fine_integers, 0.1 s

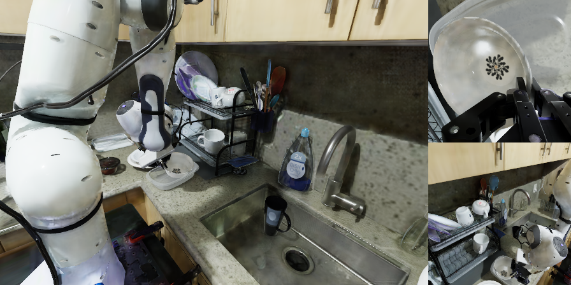R 379 328 224, 45 15 -88, -87 30 -39, 6. Camera -11 -401 705, 63 66 -41, 74 -68 3
37857,32827,22419,-16076,21285,-2140,597

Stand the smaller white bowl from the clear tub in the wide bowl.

37785,32834,23502,-16072,21287,-2094,0
